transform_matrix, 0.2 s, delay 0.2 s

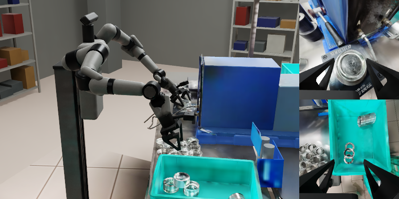R 481 -504 229, 47 -4 -88, -8 -100 0, 80. L 504 263 116, 69 -38 -62, -49 -87 0, 87. Camera 499 -1749 869, -10 93 -34, 99 11 0
right matrix: 0.879 -0.082 0.470 0.481 -0.070 -0.997 -0.043 -0.504 0.472 0.005 -0.882 0.229; gripper: 0.080
left matrix: 0.536 -0.490 0.687 0.504 -0.302 -0.872 -0.385 0.263 0.788 -0.001 -0.616 0.116; gripper: 0.087

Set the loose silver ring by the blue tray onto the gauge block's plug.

right matrix: 0.879 -0.082 0.469 0.481 -0.071 -0.997 -0.042 -0.503 0.471 0.004 -0.882 0.229
left matrix: 0.540 -0.490 0.684 0.491 -0.301 -0.872 -0.386 0.269 0.786 0.002 -0.619 0.179; gripper: 0.088
